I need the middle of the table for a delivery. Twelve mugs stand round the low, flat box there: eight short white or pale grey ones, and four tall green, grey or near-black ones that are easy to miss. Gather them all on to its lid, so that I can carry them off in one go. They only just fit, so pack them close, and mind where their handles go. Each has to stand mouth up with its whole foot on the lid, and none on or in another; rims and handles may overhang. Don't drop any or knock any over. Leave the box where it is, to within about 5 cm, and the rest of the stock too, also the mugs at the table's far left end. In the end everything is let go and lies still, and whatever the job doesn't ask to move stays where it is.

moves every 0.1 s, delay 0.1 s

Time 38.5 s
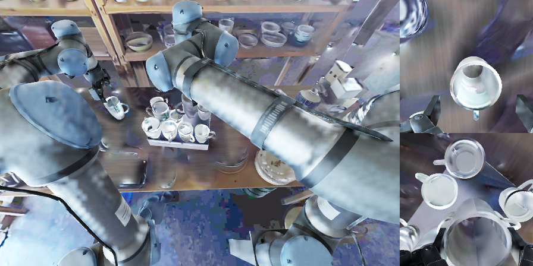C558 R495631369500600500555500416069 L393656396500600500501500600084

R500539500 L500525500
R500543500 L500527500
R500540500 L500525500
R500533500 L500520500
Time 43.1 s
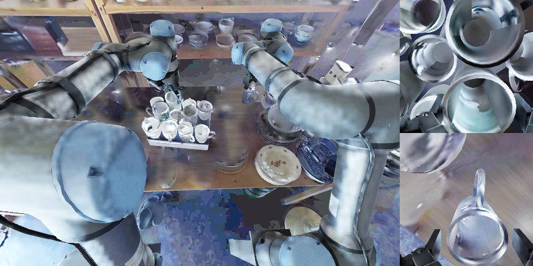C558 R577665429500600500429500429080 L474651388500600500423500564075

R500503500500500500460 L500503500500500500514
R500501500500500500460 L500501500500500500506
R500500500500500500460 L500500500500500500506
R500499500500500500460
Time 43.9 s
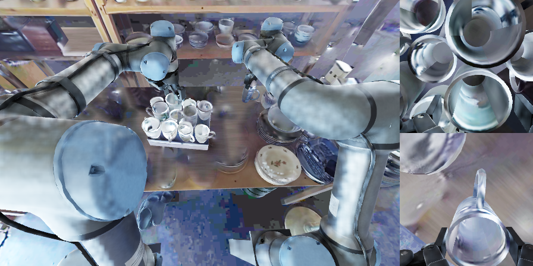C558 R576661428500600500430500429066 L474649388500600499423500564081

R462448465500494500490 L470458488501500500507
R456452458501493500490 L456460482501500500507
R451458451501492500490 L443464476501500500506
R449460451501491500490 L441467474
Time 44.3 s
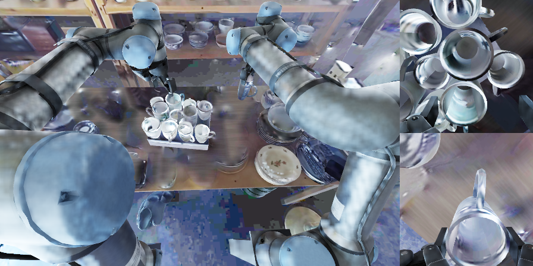C558 R563645416500600500435500424066 L463635384500600500423500564088

R448463450500490500490 L439471474
R447465449500489500490 L439473473
R447468448500490500490 L438475473
R447469448500490500490 L437476473
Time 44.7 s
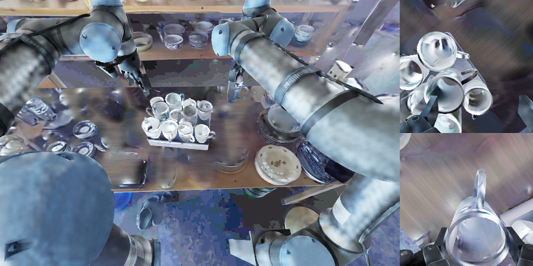C558 R544632398500600500445500416066 L441625375500600500423500564088

R446471448500491500490 L437478473
R446472447500491500490 L437480473
R449477450501493500490 L443483475
R453480453501494500490 L449486477
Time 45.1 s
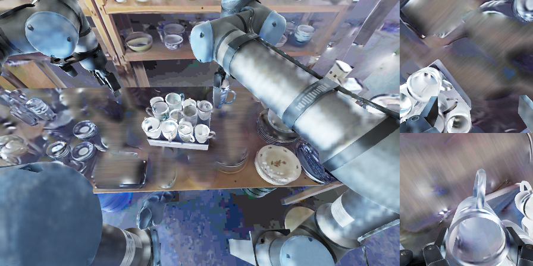C558 R525622379500600500455500411066 L418618366500600500423500564088

R465489465500496500490 L464493483
R475494475 L474498487
R489499489 L488500494
R495498495 L495499497
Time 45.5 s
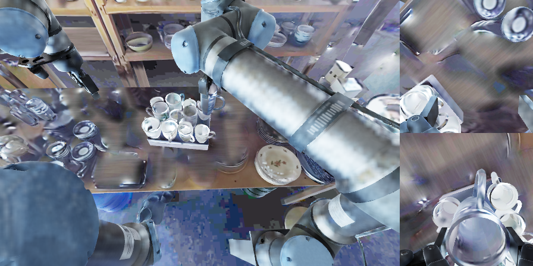C558 R513618367500600500459500409066 L405616360500600500423500564088

hold
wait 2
R499510500501499500490
R499522500501498500490
R499542500
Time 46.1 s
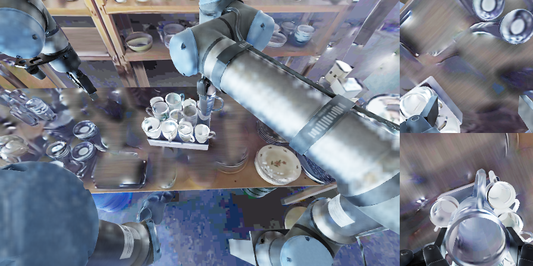C558 R512620367500600500460500408066 L405615360500600500423500564088

R500552500
R500557500
R500555500
R500543500
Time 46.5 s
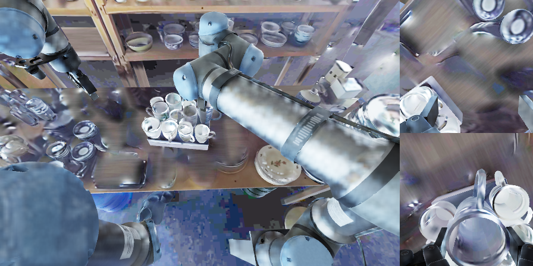C558 R512637367500600501461501408066 L405615360500600500423500564088

R500535499
R500520500
R500513500
R500505500500500500514
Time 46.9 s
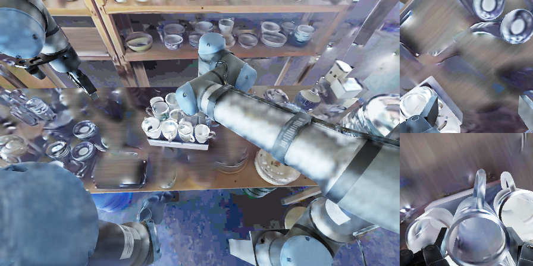C558 R512648367500600501461501408066 L405615360500600500423500564088

R500503499500500500506
R500502500499500500506
hold
hold
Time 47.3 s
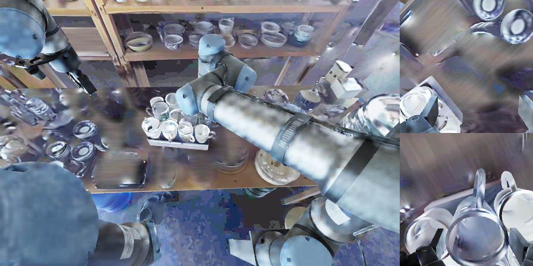C558 R512649367500600500461500408073 L405615360500600500423500564088

hold
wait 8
R500488500
R500476500
R502450499501500500515
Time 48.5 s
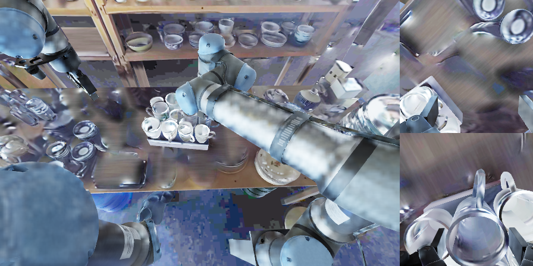C558 R512647367500600500461500408072 L405615360500600500423500564088

R504435499501500500515
R516423496501500500514
R526424493
R545443487
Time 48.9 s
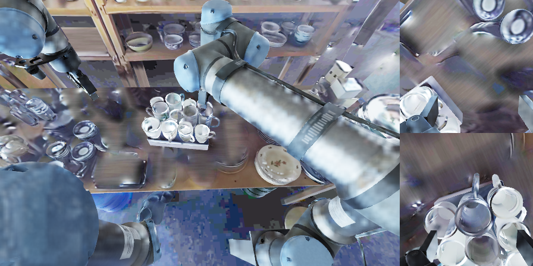C558 R515625366500600500461500408087 L405615360500600500423500564088

R554463484
R548492486
R533505490
R514509496
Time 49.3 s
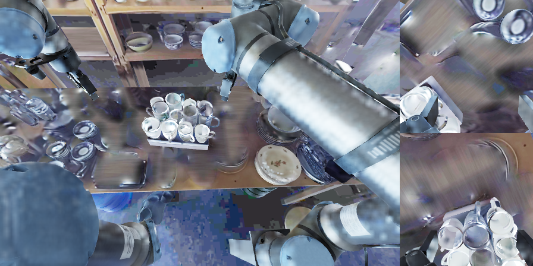C558 R532614361500600500461500408087 L405615360500600500423500564088

R507503498
hold
hold
hold
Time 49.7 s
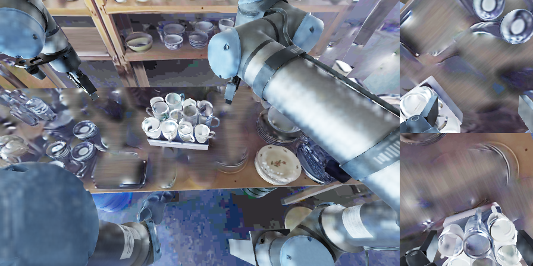C558 R534615360500600500461500408087 L405615360500600500423500564088

hold
hold
hold
hold
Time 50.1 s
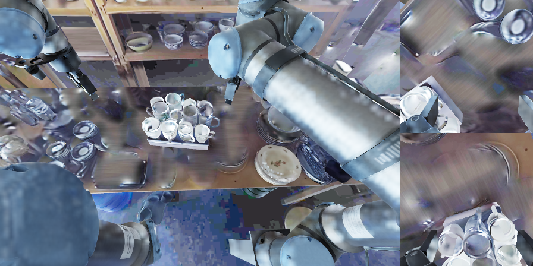C558 R535615360500600500461500408087 L405615360500600500423500564088

hold
hold
hold
hold
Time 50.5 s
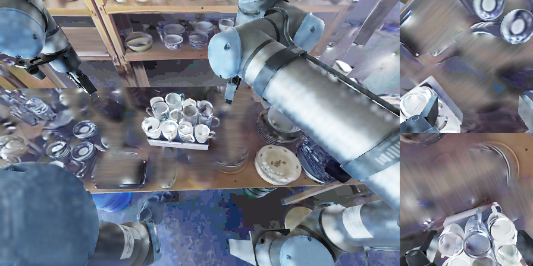C558 R535615360500600500461500408087 L405615360500600500423500564088

hold
hold
